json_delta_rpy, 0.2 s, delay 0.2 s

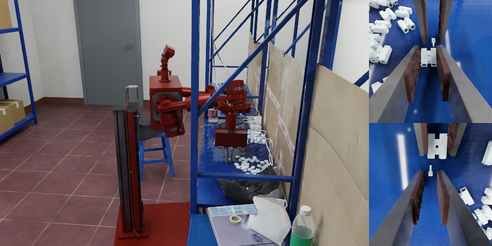R 375 -238 12, -1 1 -100, 98 -18 -1, 14. L 388 -197 17, -14 -78 -61, -99 17 0, 16. Base. Camera -24 -1785 804, 10 93 -34, 99 -10 0

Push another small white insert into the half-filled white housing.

{"right": {"grip": 0.10}, "left": {"grip": 0.08}}
